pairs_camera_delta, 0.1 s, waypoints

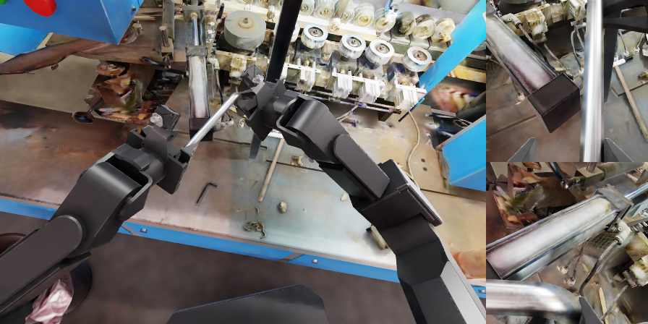R -7 -128 541, -68 -39 62, 59 -79 16, 16. L -109 -37 477, 37 -45 81, 83 56 -7, 41. Camera 766, 9 -44 -89

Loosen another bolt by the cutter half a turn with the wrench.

R: position x=-1 y=+0 z=-2 rotation rx=+0.2 ry=-0.8 rz=+0.1 grip=-16 | L: position x=+11 y=+6 z=+0 rotation rx=+6.5 ry=-8.5 rz=+3.7 grip=+1
